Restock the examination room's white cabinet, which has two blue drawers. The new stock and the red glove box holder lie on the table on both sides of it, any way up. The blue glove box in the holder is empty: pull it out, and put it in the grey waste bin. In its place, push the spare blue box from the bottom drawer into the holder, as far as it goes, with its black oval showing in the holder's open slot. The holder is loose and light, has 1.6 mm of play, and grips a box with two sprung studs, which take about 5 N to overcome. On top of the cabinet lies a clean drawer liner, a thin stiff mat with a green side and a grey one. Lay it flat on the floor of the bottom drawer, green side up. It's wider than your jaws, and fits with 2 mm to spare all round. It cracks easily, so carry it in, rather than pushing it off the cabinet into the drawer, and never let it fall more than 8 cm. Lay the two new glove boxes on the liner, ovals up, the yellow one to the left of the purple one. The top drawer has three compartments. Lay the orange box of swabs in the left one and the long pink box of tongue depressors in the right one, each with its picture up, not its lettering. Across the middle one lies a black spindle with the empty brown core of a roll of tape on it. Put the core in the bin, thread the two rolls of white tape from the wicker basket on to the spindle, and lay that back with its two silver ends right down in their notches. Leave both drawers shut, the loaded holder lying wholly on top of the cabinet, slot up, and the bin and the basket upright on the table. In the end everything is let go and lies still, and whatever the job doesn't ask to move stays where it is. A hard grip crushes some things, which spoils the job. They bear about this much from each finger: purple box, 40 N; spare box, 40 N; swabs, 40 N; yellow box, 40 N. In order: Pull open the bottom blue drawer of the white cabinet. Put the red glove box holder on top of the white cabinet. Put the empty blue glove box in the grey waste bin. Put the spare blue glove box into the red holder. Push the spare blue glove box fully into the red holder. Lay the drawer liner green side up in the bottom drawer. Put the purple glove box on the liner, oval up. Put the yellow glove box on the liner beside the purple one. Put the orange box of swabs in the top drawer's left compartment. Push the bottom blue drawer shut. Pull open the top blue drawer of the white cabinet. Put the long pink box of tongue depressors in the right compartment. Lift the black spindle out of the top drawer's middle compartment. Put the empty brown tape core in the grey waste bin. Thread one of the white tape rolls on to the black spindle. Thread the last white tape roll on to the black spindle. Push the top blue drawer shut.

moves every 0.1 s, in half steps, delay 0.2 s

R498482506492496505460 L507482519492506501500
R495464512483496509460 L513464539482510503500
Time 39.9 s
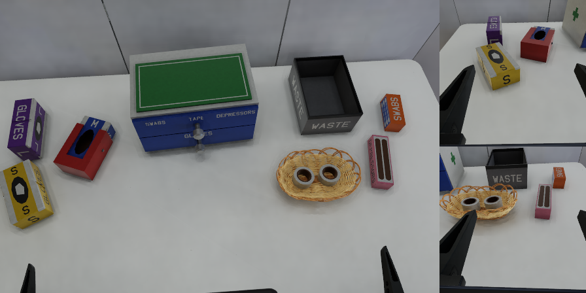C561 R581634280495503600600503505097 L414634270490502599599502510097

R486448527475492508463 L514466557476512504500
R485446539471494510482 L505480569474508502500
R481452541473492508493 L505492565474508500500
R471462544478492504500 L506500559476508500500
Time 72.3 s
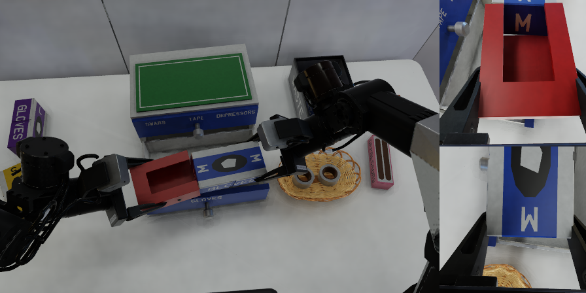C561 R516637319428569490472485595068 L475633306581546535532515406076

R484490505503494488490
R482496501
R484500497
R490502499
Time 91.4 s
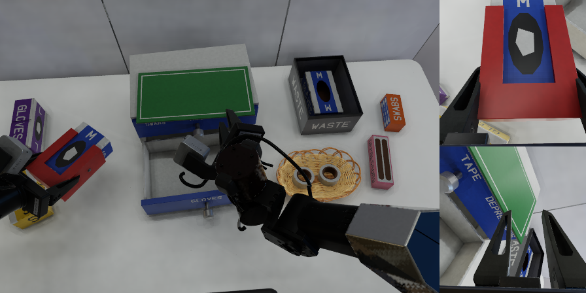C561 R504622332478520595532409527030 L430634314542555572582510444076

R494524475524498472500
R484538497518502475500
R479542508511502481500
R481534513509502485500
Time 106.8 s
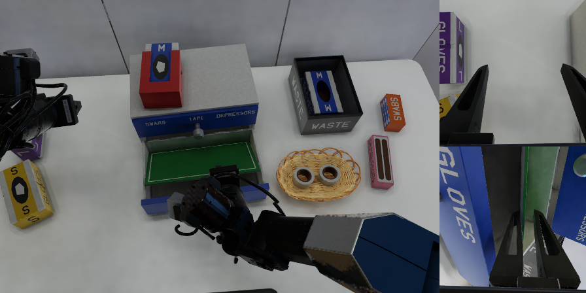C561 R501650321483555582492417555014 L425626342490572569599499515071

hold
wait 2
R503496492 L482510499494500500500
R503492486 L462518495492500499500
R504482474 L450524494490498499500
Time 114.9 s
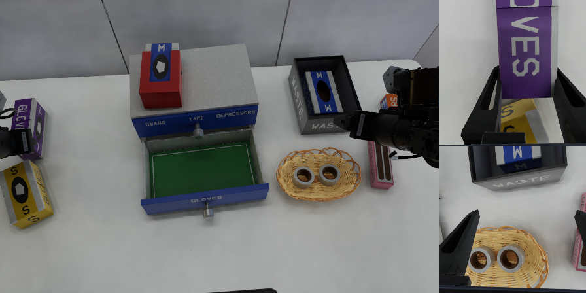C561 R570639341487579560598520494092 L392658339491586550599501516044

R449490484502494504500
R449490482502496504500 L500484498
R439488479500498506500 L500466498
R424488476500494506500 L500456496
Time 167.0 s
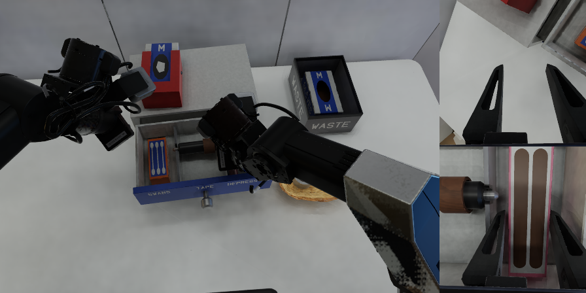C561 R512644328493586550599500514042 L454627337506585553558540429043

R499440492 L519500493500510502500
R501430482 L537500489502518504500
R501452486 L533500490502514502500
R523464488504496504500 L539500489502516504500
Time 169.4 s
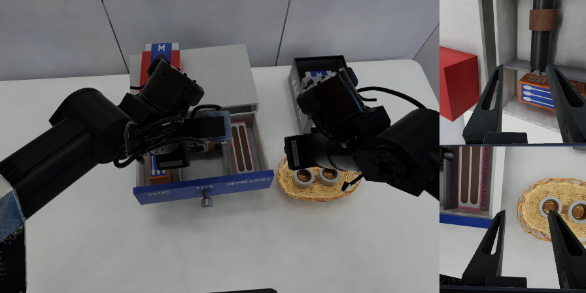C561 R536624320482586548597508523042 L486627327521585549513547413043

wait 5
L502520502
L504540504
L502558506
L500560506
R492496501506492502514 L500550506
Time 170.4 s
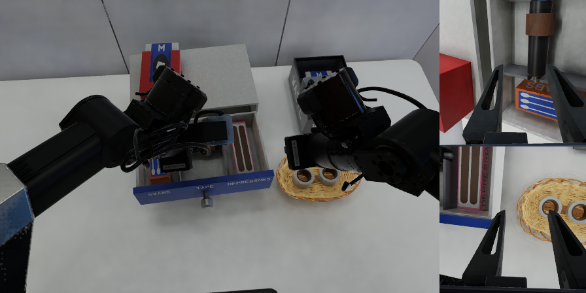C561 R536624320482586548597508523042 L487635328521585549512547413043

R484492503512486505514 L498540504
R476488504518480507507 L500530506
R470486504519474509500 L500528506
R468486504521470512500 L498516506500498500470
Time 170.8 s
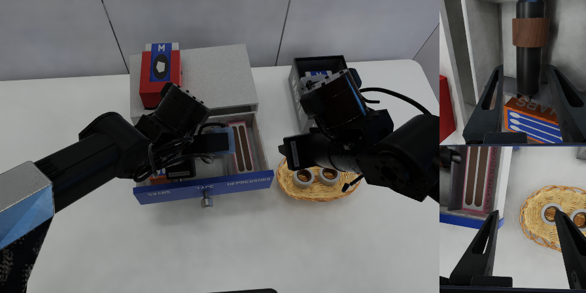C561 R533623322475581552594508533054 L487642329521585549512547413043

R466486503521470512500 L496508504500498500470
R468488504521474510500 L498500504500498498484
R467488506521474510500 L498502500500500498490
R467488506521472512500 L498482500500500500490
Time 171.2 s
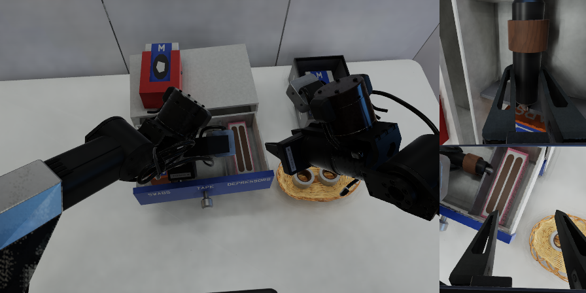C561 R526620323457570557584508554054 L488644330521584549512548413024

R467488506521472512500 L498464500498500500490
R471488506521472510500 L500442502500502494490
R469488506521472510500 L502426504503504490490
R471490506519476509500 L501442510508508479490
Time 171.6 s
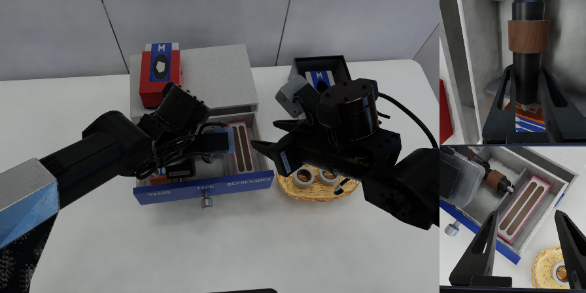C561 R518616323437555555567503574054 L488638329523585547511546412024

R473492506517478509500 L503464512508512469490
R475496508516478507500 L493484510506514468490
R475498508514478507500 L493486510509514467490
R477498508514480507500 L493486510509512467490
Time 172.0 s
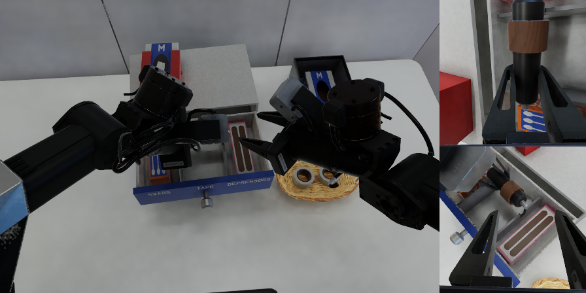C561 R513613324425544550554497584054 L489633330542578546511546412024

R477498508514482507500 L495488510509512467490
R479498506512484505500 L495488512509514467490
R479500506512484505500 L495492512506514468490
R481498507510484505500 L495494512506514468490
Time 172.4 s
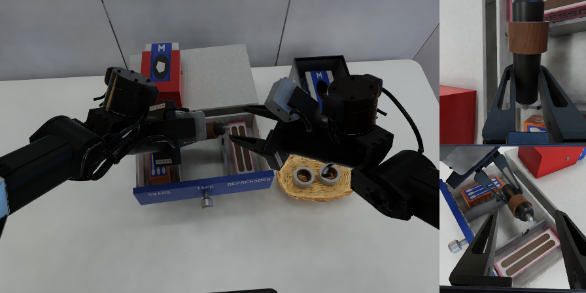C561 R508611325416535543542491590054 L490631331565563543512547412024

R483500507510486505500 L495494510506514468490
R489502507506492502500 L493498510503506482490
R490500505504494502500 L493500510503504484490
R488500505506490504500 L499496508506510476490
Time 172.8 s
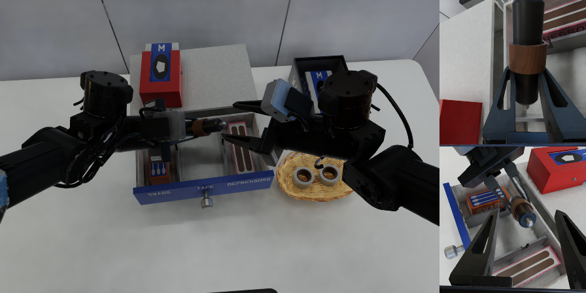C561 R505610325411528536533485593054 L490630332579548538512548413024

R488498505508490505500 L495500508503508480490
R489500507506492502500 L495502510501508480490
R488498505508490503500 L499498508504510474490
R490498505506494502500 L497502510503506484490
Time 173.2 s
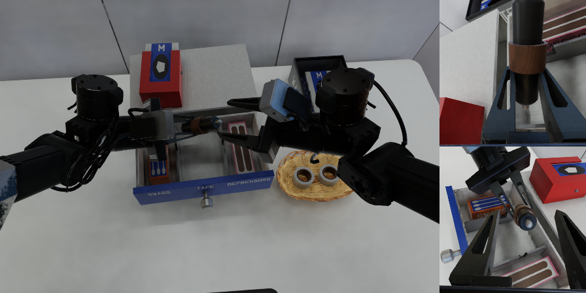C561 R502609325408524530526481595054 L491628333590531531513548413024

R496502506 L495508508501504490490
L500500506503506488490
L498498506503502492490
L496502504
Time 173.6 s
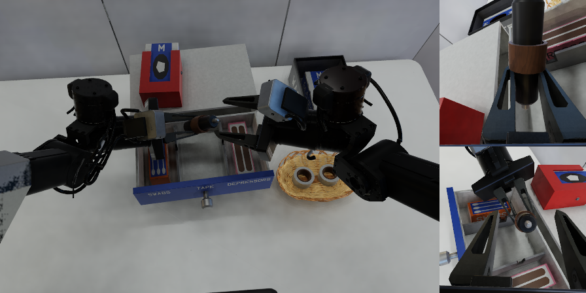C561 R502609326407523529525479595054 L491628334593523527513548413024

hold
L498496502
L498494502
L498496502
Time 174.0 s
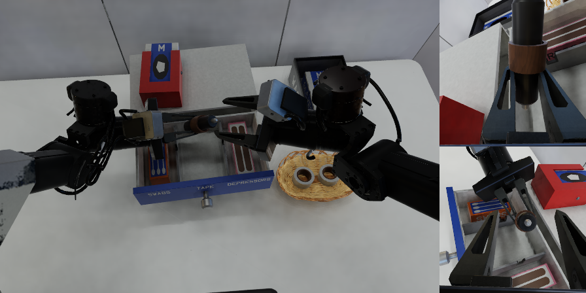C561 R502609326407523529525480595054 L491629334593523527513548413024

L498496502
hold
hold
hold
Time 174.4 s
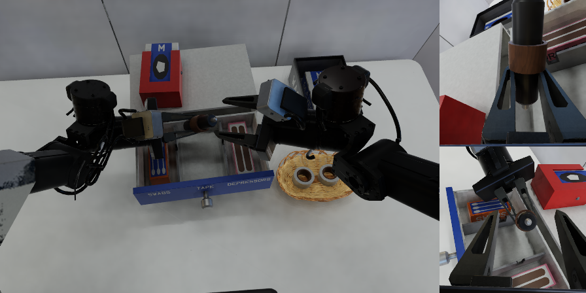C561 R501609326407522530525479595054 L491629334593523527514548413024

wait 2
R487516511
R476534522
R466552526
R462558521
R463552517
R467550514
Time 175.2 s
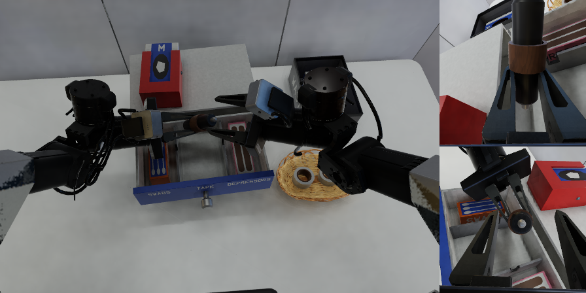C561 R495617331407522530525479594054 L491629334593523527514548413024

R473540510
R479532508
R488518505498500500466
R496508502498500500466
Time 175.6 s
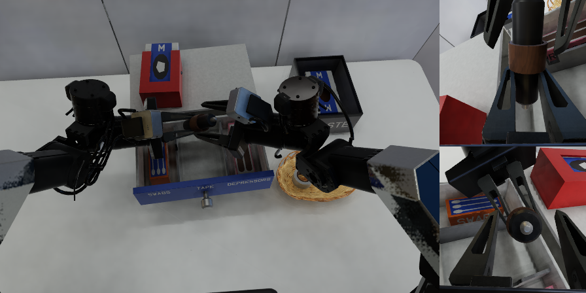C561 R491624334407523529525479595048 L491629334593523527514548413024

R498498500500500500480
R498496500500500500490
R500498500500500500490
R500498500500502500490
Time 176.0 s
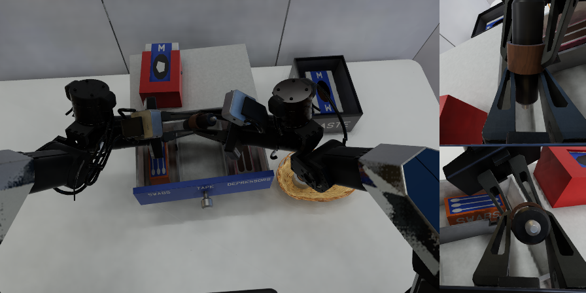C561 R490625333407523529524480595031 L491629334593523528514548413024

hold
hold
R513484493
R525468486
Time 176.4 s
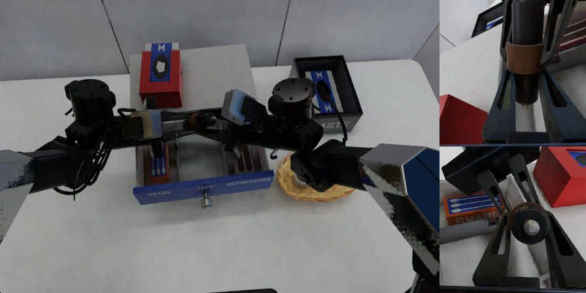C561 R490625333407523529525480595031 L491629334593523528514548413024

R532452480
R534452480
R534454480
R534452480
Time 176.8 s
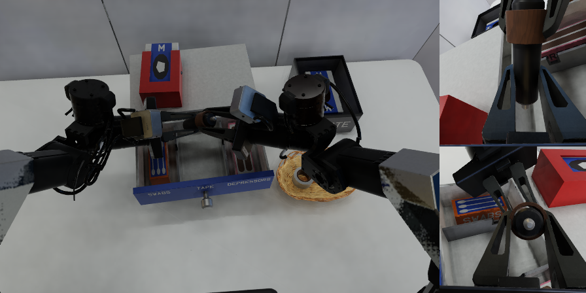C561 R496617330407524529525481595031 L491628334593522528514548414024

R540458495500502498490
R546466507496506496490
R554480528490514493490
R559490541489518491490
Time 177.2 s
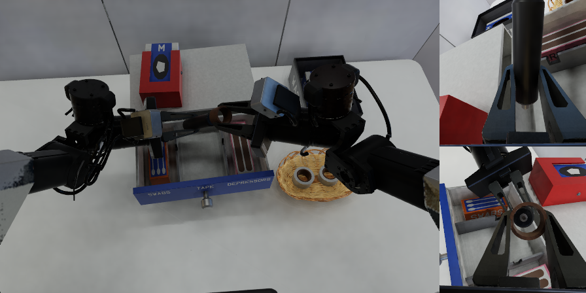C561 R503611330409526531527482595031 L491628334593522528514548413024

R553496542489518491490
R551508540489518491490
R553518542489518489490
R557528544487518489490
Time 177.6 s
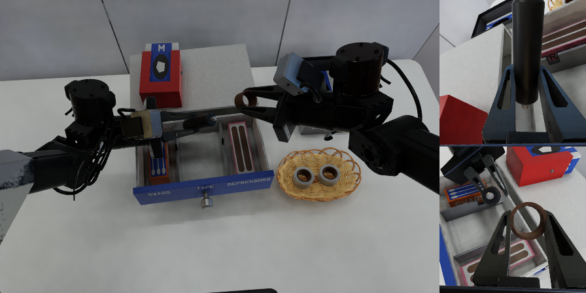C561 R515611338415535540538488592031 L491628334593522528514548413024

R555532546487518491490
R555536544487520491490
R555540544485520489490
R534526527490510493490
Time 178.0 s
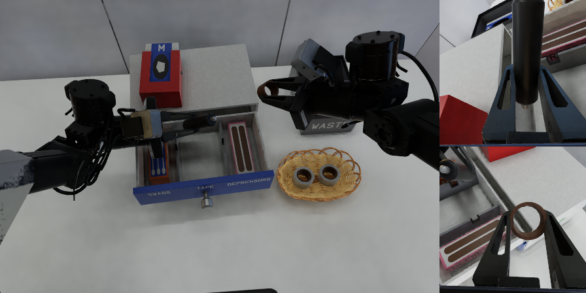C561 R525617347424545547549493587031 L491628334593522528514548413024

R534524529492510493490
R544530533489514491490
R553538542487518491490
R534526527490512495490
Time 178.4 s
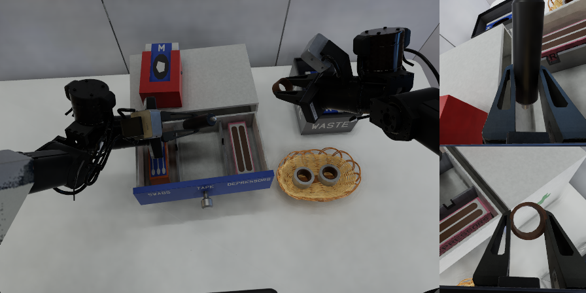C561 R532622352430551550556495583031 L491628334593522528514548413024

R534526527490512493490
R543530535489514491490
R553536542487516491490
R536528527490512493490
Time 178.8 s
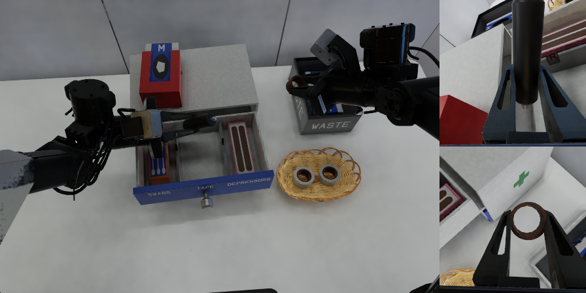C561 R540627358438558553563498578031 L491628334593522528514548413024

R534526527492512493490
R544528533490514493490
R551538542487516491490
R536530527488512493490
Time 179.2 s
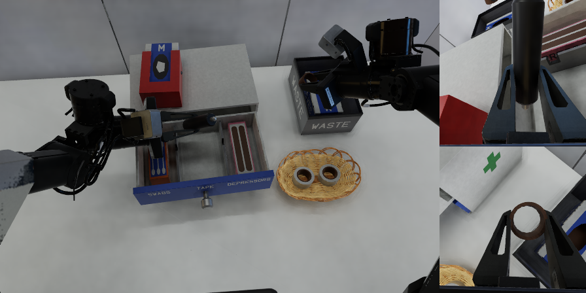C561 R548632364446564554570499571031 L491628334593522528514548413024

R528524522492510495490
R532520524492510495490
R532522526492510495490
R530526522492510495490
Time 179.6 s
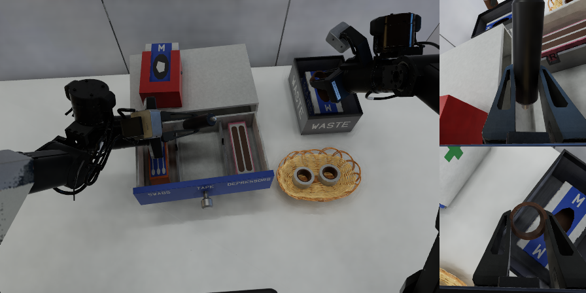C561 R556638371454571554576500565031 L491628334593522528514548413024

R521520516492508495490
R511510509496504498490
R509508509498502498490
R511508509496504498490
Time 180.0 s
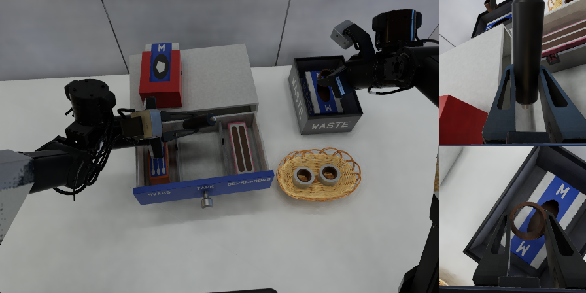C561 R559641373459574553579500561031 L491628334593522528514548413024

R513510509496504498490
R511510509496504498490
R514510507496504498490
R511510509496504500490
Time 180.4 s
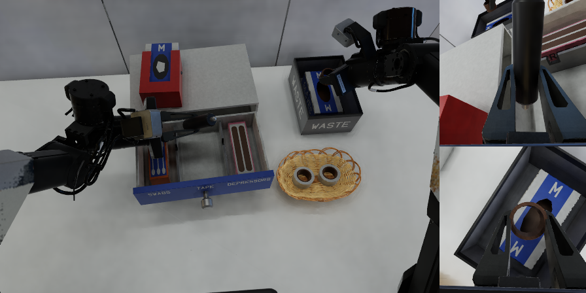C561 R562642375461575553580500559031 L491628334593522528514548413024

R510508505
R504506502
hold
hold
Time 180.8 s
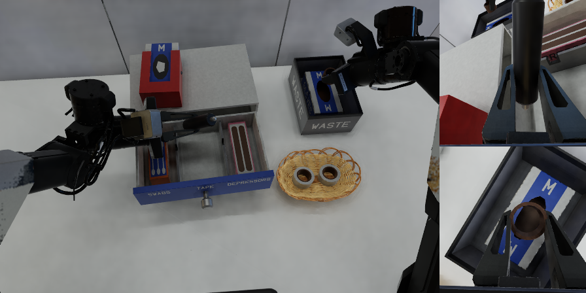C561 R563643376462576553581500558031 L491628334593522528514548413024

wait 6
R500518500
R500536500
R500546496
R500542496
R500534496
